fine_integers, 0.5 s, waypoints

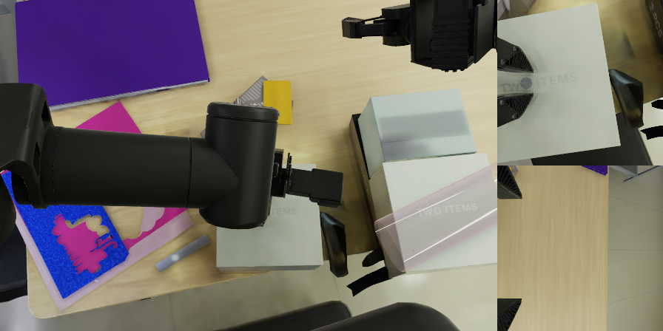R 588 -308 252, 66 0 -75, 0 -100 1, 108. L 326 -40 123, -2 -7 -100, -94 34 0, 27. Camera 154 17 880, 32 -7 -94, -21 -98 0
58845,-30815,25246,29349,57,11070,10800,32594,-3989,12349,17684,-25268,674,2744

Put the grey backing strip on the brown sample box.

58830,-30812,25228,29364,48,11054,10798,32788,-1654,14523,18206,-24946,584,2768
